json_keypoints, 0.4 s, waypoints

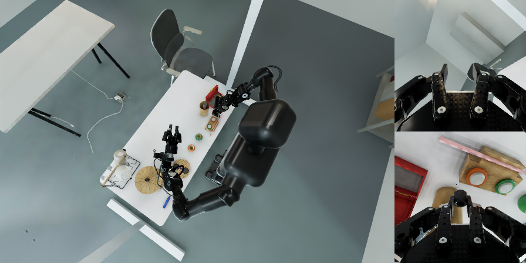R 313 -265 93, 38 17 -91, -39 92 1, 26. L 434 68 377, 43 -88 20, -47 -41 -78, 48. Camera 147 261 1297, 16 -25 -95, -85 -53 0
{"right": {"points": [268.0, -285.7, 202.5, 322.1, -286.3, 93.0, 304.1, -244.2, 93.5]}, "left": {"points": [381.4, 173.2, 353.3, 417.4, 53.8, 350.7, 449.6, 81.7, 403.7]}}

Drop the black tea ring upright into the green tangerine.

{"right": {"points": [271.1, -228.8, 211.7, 321.3, -212.2, 102.5, 301.7, -183.5, 103.4]}, "left": {"points": [381.3, 173.1, 353.2, 417.3, 53.7, 350.6, 449.7, 81.8, 403.9]}}
